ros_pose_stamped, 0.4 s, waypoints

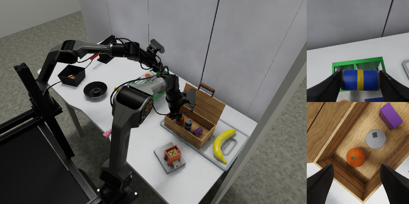R 403 -234 102, 32 -12 -94, -75 -64 -17, 69. L 505 2 186, 71 -7 -70, -15 -99 -6, 57. Camera -122 -603 836, 48 49 -73, 72 -70 0
right_pose: {position: {x: 0.4030, y: -0.2335, z: 0.1020}, orientation: {x: -0.890, y: 0.422, z: -0.173, w: 0.016}}
right_gripper: {position: 0.0689}
left_pose: {position: {x: 0.5048, y: 0.0017, z: 0.1857}, orientation: {x: 0.919, y: -0.082, z: 0.386, w: 0.002}}
left_gripper: {position: 0.0571}

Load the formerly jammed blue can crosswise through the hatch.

right_pose: {position: {x: 0.4060, y: -0.2306, z: 0.1010}, orientation: {x: -0.890, y: 0.420, z: -0.175, w: 0.014}}
right_gripper: {position: 0.0701}
left_pose: {position: {x: 0.5150, y: -0.0137, z: 0.1737}, orientation: {x: 0.909, y: -0.034, z: 0.414, w: 0.007}}
left_gripper: {position: 0.0510}
